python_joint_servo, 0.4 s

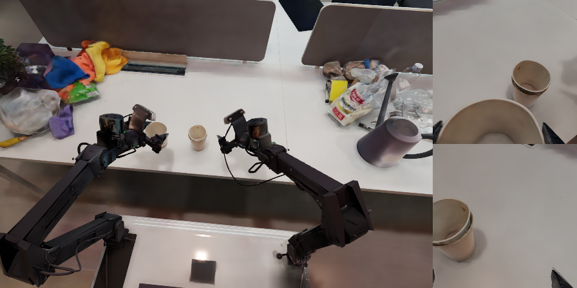R joints 31 86 53 3 -9 -6, 375 -45 158, 63 58 -51, 68 -74 0, 87. L joints -9 57 45 -19 19 13, 317 198 216, 73 -45 -51, -52 -85 1, 73. Camera -124 -31 871, 53 3 -85, 9 -100 2
right.servo_j([0.537, 1.510, 0.931, 0.060, -0.165, -0.113])
right.gripper.move(0.087)
left.servo_j([-0.150, 0.987, 0.788, -0.340, 0.325, 0.219])
left.gripper.move(0.073)

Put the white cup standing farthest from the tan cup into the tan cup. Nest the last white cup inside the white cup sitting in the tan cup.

right.servo_j([0.481, 1.458, 0.907, 0.012, -0.231, -0.162])
right.gripper.move(0.088)
left.gripper.move(0.070)
